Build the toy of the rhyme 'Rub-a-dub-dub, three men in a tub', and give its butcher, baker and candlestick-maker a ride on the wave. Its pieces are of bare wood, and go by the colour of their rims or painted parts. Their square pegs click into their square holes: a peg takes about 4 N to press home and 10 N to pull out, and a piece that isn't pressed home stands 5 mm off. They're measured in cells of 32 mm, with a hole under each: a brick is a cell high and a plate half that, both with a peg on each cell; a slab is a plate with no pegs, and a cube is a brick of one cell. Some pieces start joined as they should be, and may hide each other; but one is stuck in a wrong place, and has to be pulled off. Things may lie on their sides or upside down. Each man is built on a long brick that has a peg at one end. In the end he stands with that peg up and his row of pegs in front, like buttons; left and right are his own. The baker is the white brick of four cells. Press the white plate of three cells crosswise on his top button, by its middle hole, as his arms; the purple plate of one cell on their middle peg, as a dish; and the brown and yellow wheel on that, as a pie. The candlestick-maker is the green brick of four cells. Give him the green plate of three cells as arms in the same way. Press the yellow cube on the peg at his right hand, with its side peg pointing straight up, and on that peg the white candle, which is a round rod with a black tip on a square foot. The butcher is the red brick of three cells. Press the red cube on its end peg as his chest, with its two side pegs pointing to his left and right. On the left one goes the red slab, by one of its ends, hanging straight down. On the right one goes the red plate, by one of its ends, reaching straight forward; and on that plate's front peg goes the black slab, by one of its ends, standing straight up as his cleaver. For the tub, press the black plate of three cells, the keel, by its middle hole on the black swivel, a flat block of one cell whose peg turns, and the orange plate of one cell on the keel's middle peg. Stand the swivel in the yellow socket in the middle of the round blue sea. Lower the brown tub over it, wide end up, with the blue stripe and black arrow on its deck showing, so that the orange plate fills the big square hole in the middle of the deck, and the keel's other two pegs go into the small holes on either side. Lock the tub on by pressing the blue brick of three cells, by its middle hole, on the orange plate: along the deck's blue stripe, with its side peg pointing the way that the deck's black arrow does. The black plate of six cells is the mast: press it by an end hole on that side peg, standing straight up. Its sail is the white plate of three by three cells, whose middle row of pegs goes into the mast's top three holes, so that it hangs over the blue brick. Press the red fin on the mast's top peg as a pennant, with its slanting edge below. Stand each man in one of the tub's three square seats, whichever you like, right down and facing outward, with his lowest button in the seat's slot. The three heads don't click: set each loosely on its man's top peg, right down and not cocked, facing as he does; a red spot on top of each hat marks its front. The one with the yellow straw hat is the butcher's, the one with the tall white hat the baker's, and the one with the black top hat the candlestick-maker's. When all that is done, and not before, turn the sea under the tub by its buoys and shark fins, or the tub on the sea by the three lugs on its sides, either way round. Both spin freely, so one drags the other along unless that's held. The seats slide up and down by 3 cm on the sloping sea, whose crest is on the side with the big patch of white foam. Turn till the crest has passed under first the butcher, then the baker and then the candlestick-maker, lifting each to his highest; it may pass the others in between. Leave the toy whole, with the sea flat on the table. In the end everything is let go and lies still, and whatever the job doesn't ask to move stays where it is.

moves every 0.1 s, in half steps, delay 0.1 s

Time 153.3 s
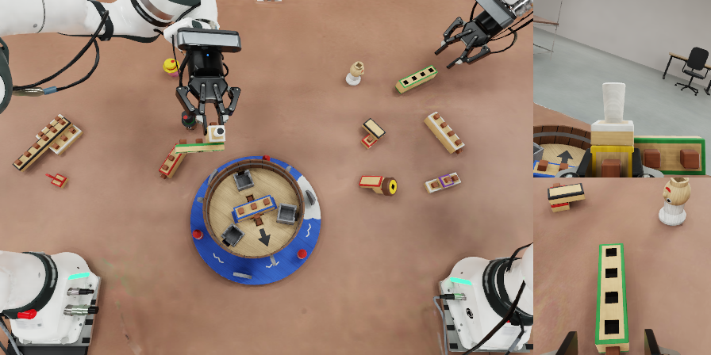C570 R630696412437571468456501590055e651601326 L471646327514515402406470482031e393580319

R500508496
R500504500
hold
R502498504
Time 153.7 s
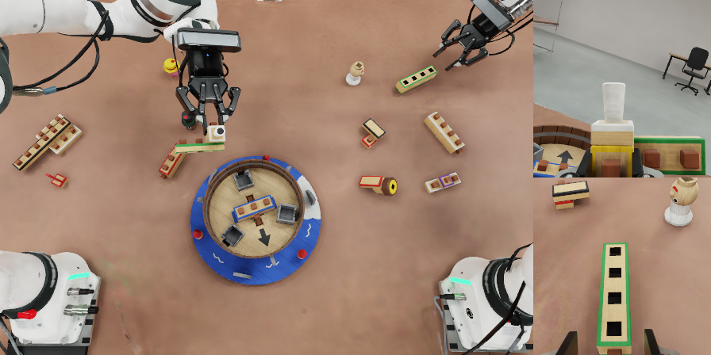C570 R630698411438571467454501589055e651602326 L471646327514515402406470482031e393580319

R504498504
R504498502
R502498502
hold
hold
